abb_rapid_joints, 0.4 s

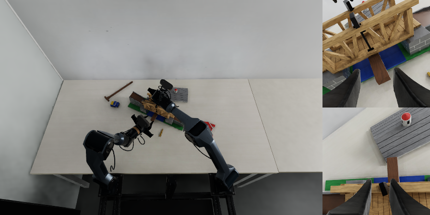R joints 45 135 -127 -29 62 87, 486 19 151, 61 -7 -79, -48 -82 -30, 22. L joints -27 102 -27 11 -45 16, 347 94 96, 75 -51 -42, -65 -68 -34, 40. Camera -170 17 1070, 53 0 -85, -1 -100 -1
T_ROB_R: MoveAbsJ [44.7,135.3,-126.7,-29.1,62.4,87.0], vmax, fine, tool0;
T_ROB_R: g_MoveTo 22.1;
T_ROB_L: MoveAbsJ [-26.8,102.0,-26.9,11.0,-44.5,16.2], vmax, fine, tool0;
T_ROB_L: g_MoveTo 39.8;

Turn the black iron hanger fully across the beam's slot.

T_ROB_R: MoveAbsJ [45.0,135.6,-124.0,-30.0,60.0,88.7], vmax, fine, tool0;
T_ROB_R: g_MoveTo 22.8;
T_ROB_L: g_MoveTo 40.5;
